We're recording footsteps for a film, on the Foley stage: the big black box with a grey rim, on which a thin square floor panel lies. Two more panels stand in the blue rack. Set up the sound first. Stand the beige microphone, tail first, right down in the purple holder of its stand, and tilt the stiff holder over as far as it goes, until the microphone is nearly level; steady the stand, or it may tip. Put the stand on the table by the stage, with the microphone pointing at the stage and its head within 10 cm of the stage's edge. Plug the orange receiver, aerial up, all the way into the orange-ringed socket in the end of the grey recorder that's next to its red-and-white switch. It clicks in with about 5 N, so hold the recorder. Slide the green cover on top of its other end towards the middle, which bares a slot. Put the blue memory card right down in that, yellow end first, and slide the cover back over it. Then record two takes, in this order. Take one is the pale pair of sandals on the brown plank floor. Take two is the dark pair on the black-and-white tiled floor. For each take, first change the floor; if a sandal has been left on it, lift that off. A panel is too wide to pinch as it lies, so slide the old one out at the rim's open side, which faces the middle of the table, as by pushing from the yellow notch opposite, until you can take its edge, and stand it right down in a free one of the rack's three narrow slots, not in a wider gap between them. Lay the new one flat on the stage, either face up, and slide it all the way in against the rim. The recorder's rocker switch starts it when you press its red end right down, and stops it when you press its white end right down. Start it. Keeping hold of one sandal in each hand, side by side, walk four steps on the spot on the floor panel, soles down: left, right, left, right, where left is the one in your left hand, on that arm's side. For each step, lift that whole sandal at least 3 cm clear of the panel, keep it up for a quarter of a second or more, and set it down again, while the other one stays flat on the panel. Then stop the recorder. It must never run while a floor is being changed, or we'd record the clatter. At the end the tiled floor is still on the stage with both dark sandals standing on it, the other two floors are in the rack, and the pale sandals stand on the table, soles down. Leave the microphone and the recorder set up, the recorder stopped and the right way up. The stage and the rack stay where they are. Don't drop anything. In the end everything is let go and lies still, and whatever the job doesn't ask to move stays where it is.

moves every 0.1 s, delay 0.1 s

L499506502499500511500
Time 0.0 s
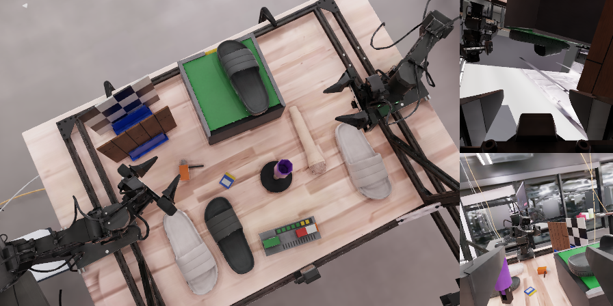C580 R567781334405480475472518594080 L459796296564506577424520562080

L498512504497500522500
L497515506496500529500
L497516506495501531500
L496516506494501532500
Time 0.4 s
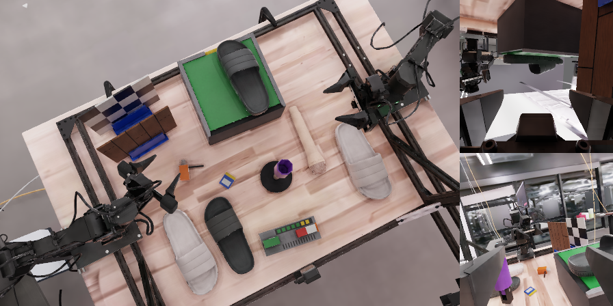C580 R567781334405480475472518594080 L458800298558528576421498561080

L496516505492502532500
L496515504491504531500
L495514504491505531500
L494514503489506530500
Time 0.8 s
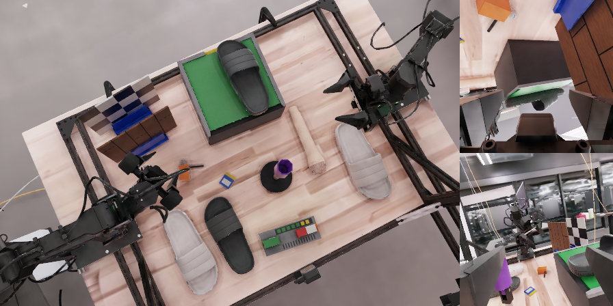C580 R567781334405480475472518594080 L457806300542558570430471566080

L494513503488506529500
L494513502486507529500
L495512501485508528500
L494512501482508527500
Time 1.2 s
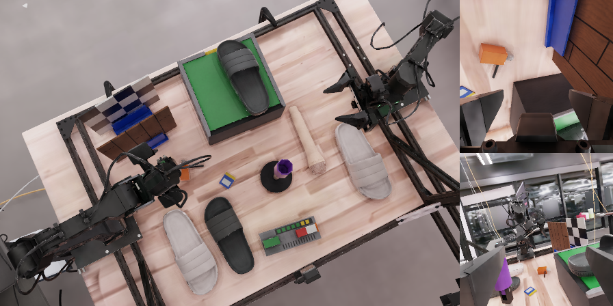C580 R567781334405480475472518594080 L454812301517582554452459578080

L494511501481508526500
L494510501480508525500
L494509500479508524500
L493509499476507523500
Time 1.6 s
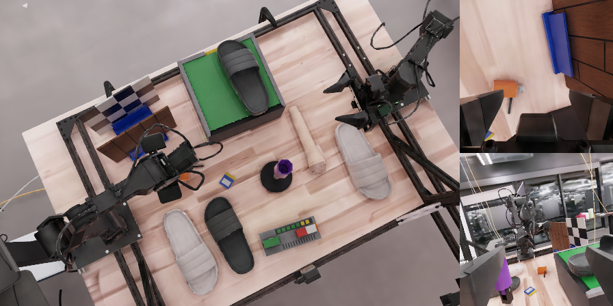C580 R567781334405480475472518594080 L452816301489595529476469592080

L493507499475507522500
L495505499478506518500
L495504499481504515500
L498503499489502508500
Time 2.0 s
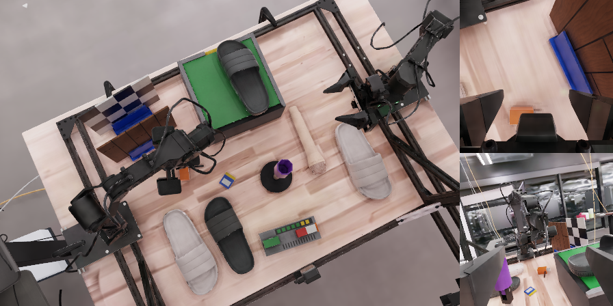C580 R567781334405480475472518594080 L450819301464593501490495599080

L500501501497501502500
hold
hold
hold
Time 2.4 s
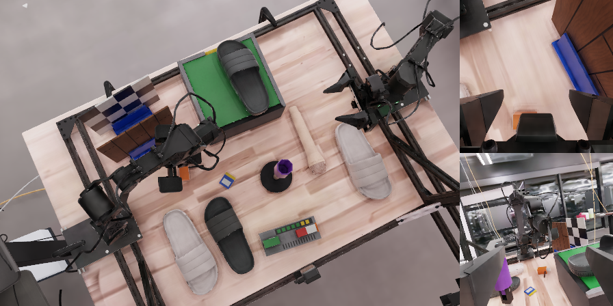C580 R567781334405480475472518594080 L450820301460591496491500600080

hold
L511505499
L522510498
L533517498
L537520498
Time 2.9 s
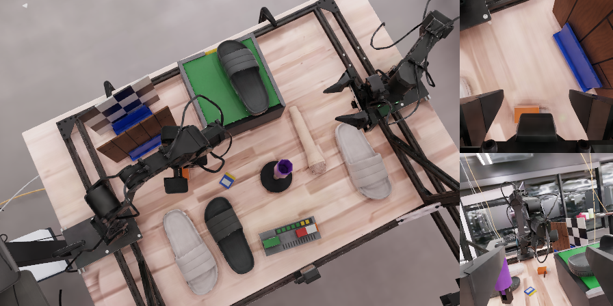C580 R567781334405480475472518594080 L454822301459591497492500600080

L529526498
L519529499
L507532500
L502533500
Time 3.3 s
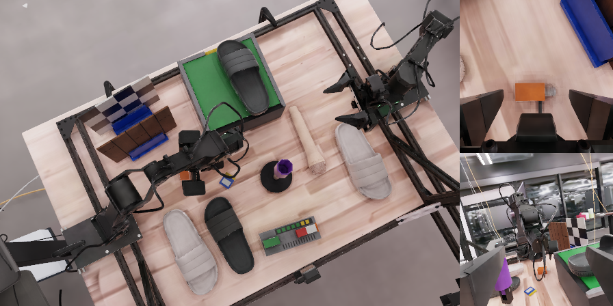C580 R567781334405480475472518594080 L466833300460591497492500600080

L499529499
L499524499
L499518500
L499514500
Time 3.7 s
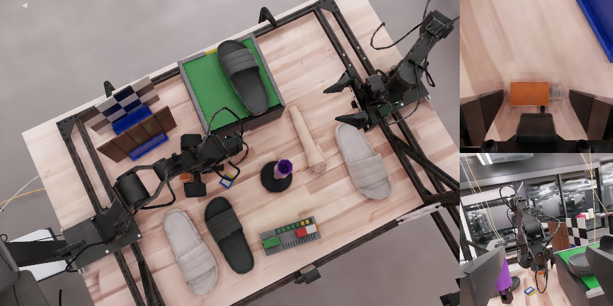C580 R567781334405480475472518594080 L465844300460591497492500600080

L500508500500499500468
L500503500499499500468
L500501500499500500480
L500500500500500500485
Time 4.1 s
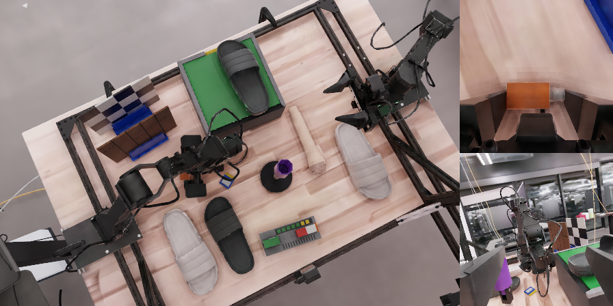C580 R567781334405480475472518594080 L465847300459591496491500600064

L500500499500500500485
L499500500500500500485
L500500500
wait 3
L500488500
L500478500
